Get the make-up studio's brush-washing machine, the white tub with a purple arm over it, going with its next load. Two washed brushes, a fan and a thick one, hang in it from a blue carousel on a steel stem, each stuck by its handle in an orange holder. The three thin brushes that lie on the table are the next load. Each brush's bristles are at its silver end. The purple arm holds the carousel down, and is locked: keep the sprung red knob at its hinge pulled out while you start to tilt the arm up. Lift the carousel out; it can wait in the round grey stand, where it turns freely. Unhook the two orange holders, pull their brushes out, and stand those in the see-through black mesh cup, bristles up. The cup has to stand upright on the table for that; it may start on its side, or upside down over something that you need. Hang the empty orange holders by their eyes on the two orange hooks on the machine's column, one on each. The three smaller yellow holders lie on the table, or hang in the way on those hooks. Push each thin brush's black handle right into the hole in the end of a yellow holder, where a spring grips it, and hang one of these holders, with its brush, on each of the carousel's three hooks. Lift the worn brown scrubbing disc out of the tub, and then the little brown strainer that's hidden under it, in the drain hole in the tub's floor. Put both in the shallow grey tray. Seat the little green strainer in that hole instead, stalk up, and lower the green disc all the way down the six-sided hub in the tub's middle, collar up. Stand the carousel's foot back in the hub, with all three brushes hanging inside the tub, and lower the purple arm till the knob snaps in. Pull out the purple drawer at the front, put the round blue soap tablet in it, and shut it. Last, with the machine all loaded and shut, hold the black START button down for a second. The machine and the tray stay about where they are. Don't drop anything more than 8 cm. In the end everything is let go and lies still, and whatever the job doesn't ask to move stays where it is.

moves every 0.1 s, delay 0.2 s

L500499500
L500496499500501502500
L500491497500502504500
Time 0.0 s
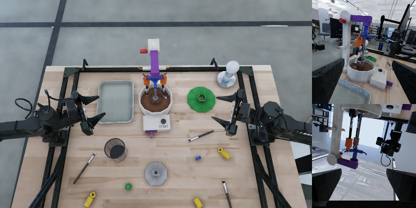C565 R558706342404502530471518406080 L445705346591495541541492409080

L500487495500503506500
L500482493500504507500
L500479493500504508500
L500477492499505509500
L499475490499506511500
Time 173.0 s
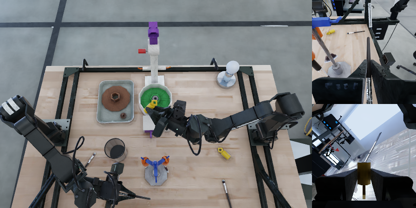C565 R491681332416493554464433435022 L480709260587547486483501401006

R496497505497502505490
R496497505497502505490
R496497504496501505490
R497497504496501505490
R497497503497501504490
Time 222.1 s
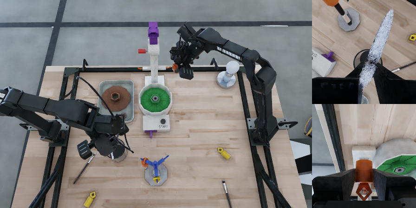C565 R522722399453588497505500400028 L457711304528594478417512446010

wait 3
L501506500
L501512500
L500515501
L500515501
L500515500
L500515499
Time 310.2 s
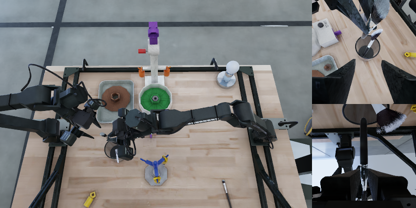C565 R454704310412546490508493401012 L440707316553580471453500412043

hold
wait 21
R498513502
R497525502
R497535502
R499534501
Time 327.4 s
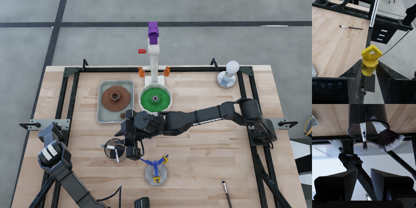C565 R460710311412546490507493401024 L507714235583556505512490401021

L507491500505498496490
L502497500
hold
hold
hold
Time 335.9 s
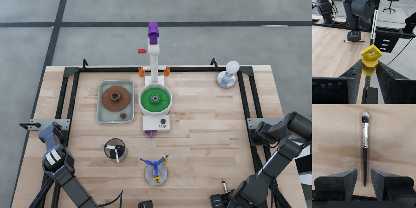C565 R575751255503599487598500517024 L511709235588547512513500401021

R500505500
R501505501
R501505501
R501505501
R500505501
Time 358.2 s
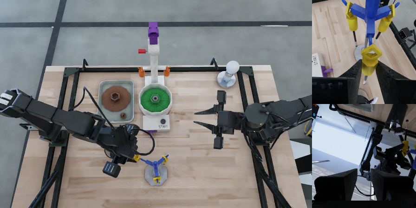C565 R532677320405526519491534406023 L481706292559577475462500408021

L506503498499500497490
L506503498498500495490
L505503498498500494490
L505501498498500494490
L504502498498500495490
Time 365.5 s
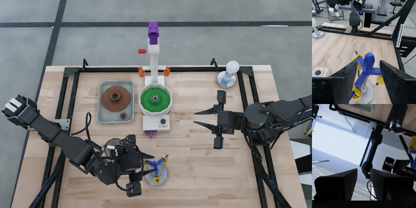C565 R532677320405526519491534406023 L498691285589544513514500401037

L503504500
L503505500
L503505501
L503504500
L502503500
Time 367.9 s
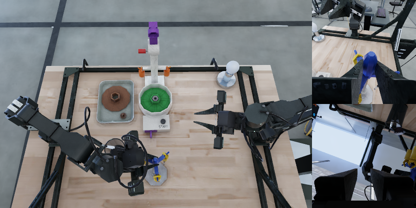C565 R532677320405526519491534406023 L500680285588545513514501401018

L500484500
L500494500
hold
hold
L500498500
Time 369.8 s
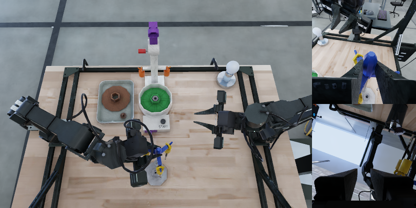C565 R532677320405526519491534406023 L503671293587547513515501401018

L513510573
L508510578499499501490
L502508581
L495507580500500499490
L489505576501500498490
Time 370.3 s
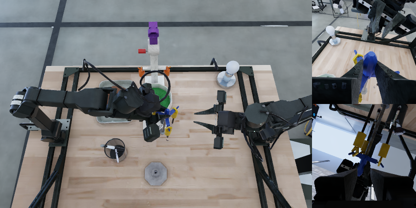C565 R532677320405526519491534406023 L510677328585551514517500401018

L485503568501500497490
L482503559502500497490
L482502548502500497490
L485501534
L490501520500500499490
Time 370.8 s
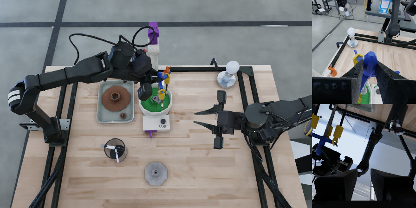C565 R532677320405526519491534406023 L503679364587547516519500402018

L496500507
hold
hold
hold
hold
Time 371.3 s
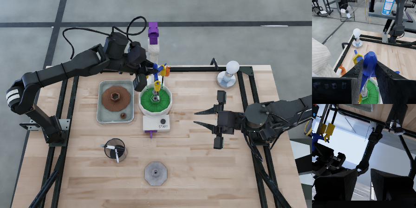C565 R532677320405526519491534406023 L500679371588545517519500402018

hold
hold
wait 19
L500501499
L500504500
L500505500
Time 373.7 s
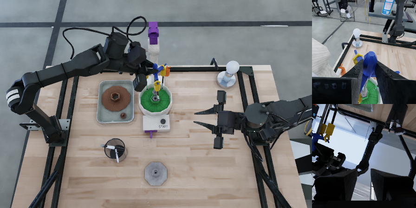C565 R532677320405526519491534406023 L500679371588545517518500402018

L500505500
L499505500
L500504500
L500505500
L500505499
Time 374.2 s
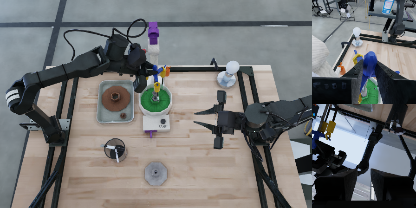C565 R532677320405526519491534406023 L500681371588546516518500402018

L500503499
L500503500
L500504501
L500505500
L500505500
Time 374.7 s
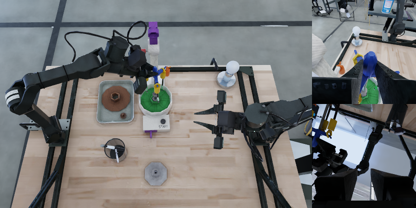C565 R532677320405526519491534406023 L500683371588545516518500402018

L500505500
L500505500
L500505500
L500505500
L500505500
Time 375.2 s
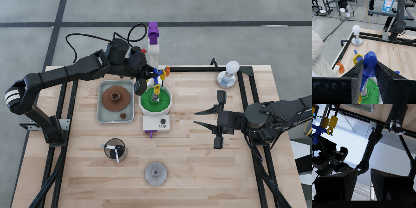C565 R532677320405526519491534406023 L500686371588545516518500402018

L500506500
L500505500
L500505500
L500504500
L500504500
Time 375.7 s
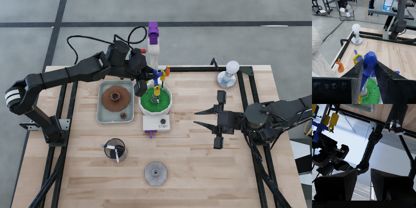C565 R532677320405526519491534406023 L500688371588545516518500402018

L500503500
L500505500
L500505500
L500505500
L500505500
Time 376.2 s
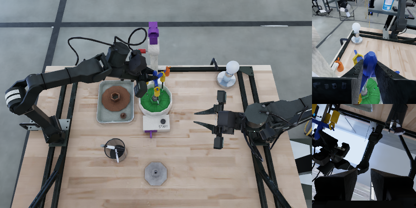C565 R532677320405526519491534406023 L500690370588545516518500402018

L500505500
L500505500
L500506500
L500505500
L500504500
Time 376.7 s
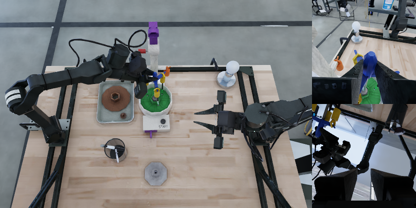C565 R532677320405526519491534406023 L500692370588545516518500402018

L500503500
L500500500
hold
hold
hold
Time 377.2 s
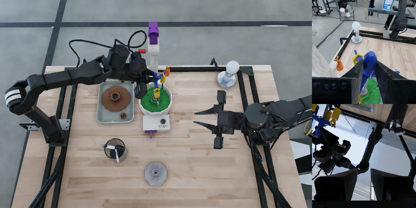C565 R532677320405526519491534406023 L500692370588545516518500402018

hold
L500501500500500500521
L500501500500500500521
L500501500500500500518
hold
hold
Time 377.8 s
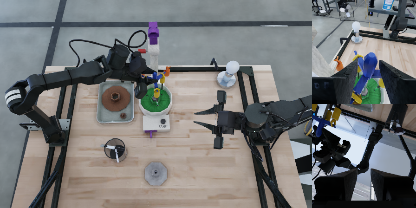C565 R532677320405526519491534406023 L500692370588545516518500402036

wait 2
L492490499
L485478497
L481471497
L481472496
L488483498
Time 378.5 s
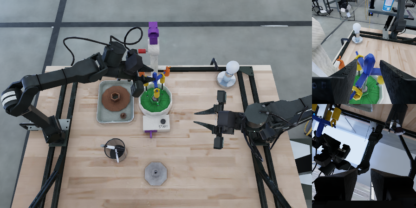C565 R532677320405526519491534406023 L496687370588545517519500402037

L496495499
hold
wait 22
L499496504500500497500
L496486511500502490500
L491475521501504483500
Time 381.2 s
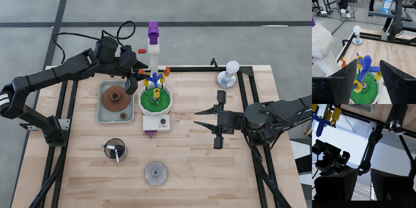C565 R532677320405526519491534406023 L492681369588544516518500402037

L485469524504505479500
L483472519505505481500
L486480512504504488500
L493491504502502495500
L498498500
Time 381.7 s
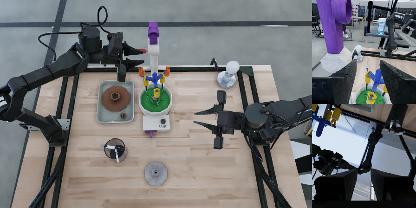C565 R532677320405526519491534406023 L487669379598517512512501401037

hold
hold
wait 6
L505495511502501497500
L513486535505504491500
L515483553508506487500
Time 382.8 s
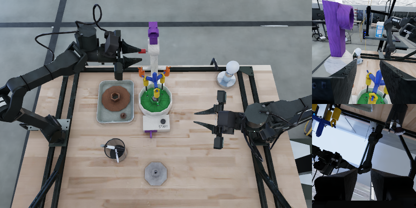C565 R532677320405526519491534406023 L486668380598514511511501401037

L510488546508506489500
L504496522504503495500
L501499504
hold
hold
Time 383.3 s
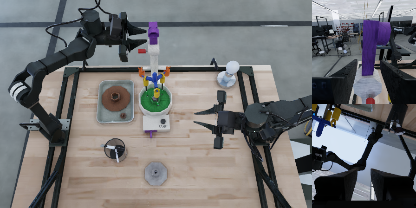C565 R532677320405526519491534406023 L491663397600499504504510401037

hold
L503500500
L506499500
L507500501
L507500500
L506500500
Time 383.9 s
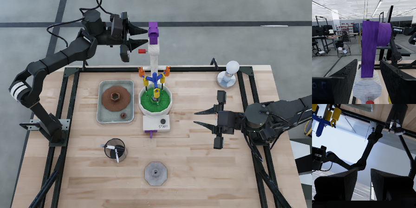C565 R532677320405526519491534406023 L492663397600499504504510401037

L505500501
L504500501
L504501501
L505501500
L505500500
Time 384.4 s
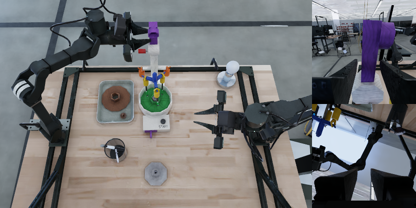C565 R532677320405526519491534406023 L495663397600499504504510401037

L505500500
L505500500
L505500501
L505500501
L505500500
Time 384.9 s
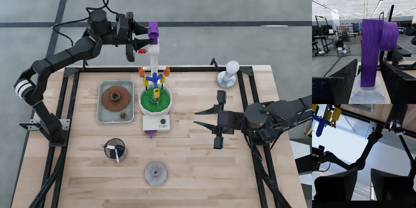C565 R532677320405526519491534406023 L497663397600499504504510401037

L503501500
hold
hold
hold
hold
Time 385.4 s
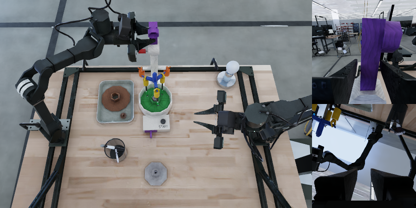C565 R532677320405526519491534406023 L499663397600499504504510401037

L500501496507500500491
L501502491514500500491
L501503490519500500494
L501502489520500500500
L501503488519500501500
L501504488520500501500
L501505488519500501500
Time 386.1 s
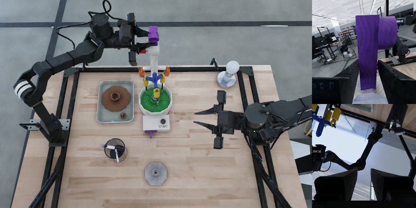C565 R532677320405526519491534406023 L499664394600499505505534406030

L500505489519500500500
L500506490519500500500
L501507490520500501500
L501508491520500501500
L501509491520500501500
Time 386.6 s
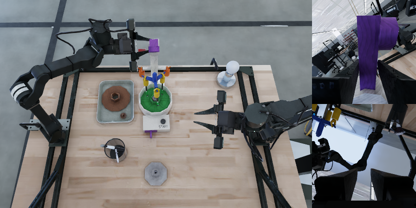C565 R532677320405526519491534406023 L499666389600499505504563423030

L500510492519500500500
L500509492519500500500
L500511493519500501500
L501510494519499501500
L501507496512500500500
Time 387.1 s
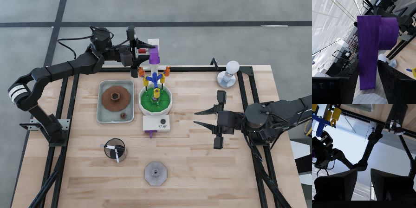C565 R532677320405526519491534406023 L499670385600499504503586449029

L500506497510500500500
L500507497511500501500
L500509497512500501500
L501507498512500501500
L500507498511500500500
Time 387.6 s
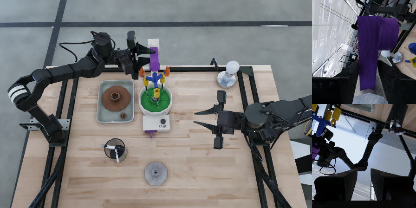C565 R532677320405526519491534406023 L499673384600499504502595470029

L500506499510500500500
L501506498509500501500
L501506499508500501500
L500507499508500501500
L500507499508500500500
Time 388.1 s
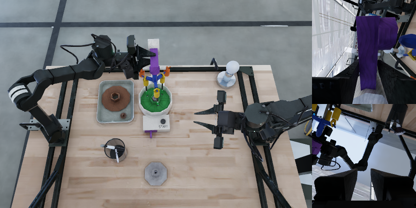C565 R532677320405526519491534406023 L499675383600499504502599487029

L500507499508500500500
L501506500507500501500
L500506500507500501500
L500505500508500500500
L500507501508499500500
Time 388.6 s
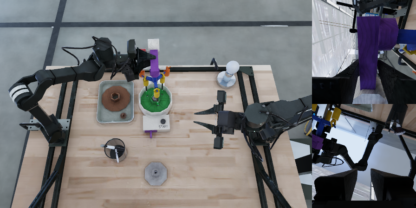C565 R532677320405526519491534406023 L499678382600499504501600501029

L501506500508500501500
L501506500506500501500
L500505500
L500506500
L500505500
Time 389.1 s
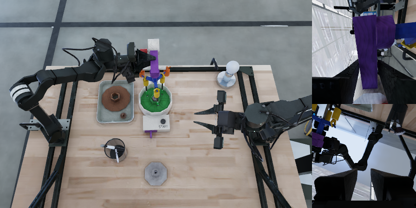C565 R532677320405526519491534406023 L499678383600498504502599515029

L500505499
L500505499
L501506499
L501505499
L500505499
L500506499
L500505500
L500505500
L500505500
L499501499492500501511
L496497499485501501511
L491496499488501501507
L487496500496500500500
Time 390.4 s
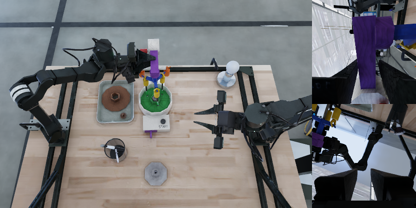C565 R532677320405526519491534406023 L499679382600499504501600508036

L487499499
L488501499
L489499499
L490499499
L491499499
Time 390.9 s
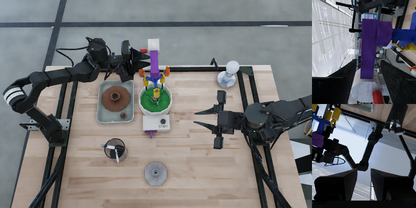C565 R532677320405526519491534406023 L493678382600500504500600500040

L492499499
L494499500
L495499500
L495498500
L495498499
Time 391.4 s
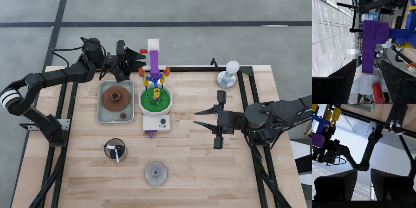C565 R532677320405526519491534406023 L489678382600499504501600501040

L495498499
L495498500
L496498500
L496497499
L496498499
